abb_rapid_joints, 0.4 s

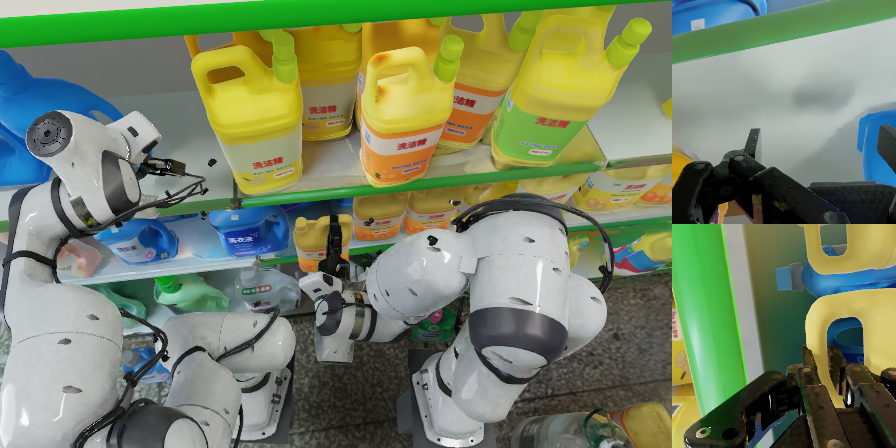R joints 67 -1 9 -162 -105 97 74, 331 58 241, 100 3 -3, -4 9 -100, 17. L joints 1 -54 30 -152 14 128 19, 355 444 399, 47 -1 -88, 4 100 0, 87. Camera -183 47 1138, 49 1 -87, 3 -100 1
T_ROB_R: MoveAbsJ [66.8,-1.2,9.3,-162.1,-104.7,96.6,74.4], vmax, fine, tool0;
T_ROB_R: g_MoveTo 16.7;
T_ROB_L: MoveAbsJ [1.2,-53.6,29.8,-151.9,13.6,127.7,19.4], vmax, fine, tool0;
T_ROB_L: g_MoveTo 87.4;

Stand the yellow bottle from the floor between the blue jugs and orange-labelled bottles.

T_ROB_R: MoveAbsJ [62.9,3.8,5.4,-157.1,-111.2,98.0,74.8], vmax, fine, tool0;
T_ROB_R: g_MoveTo 0.0;
T_ROB_L: g_MoveTo 87.5;
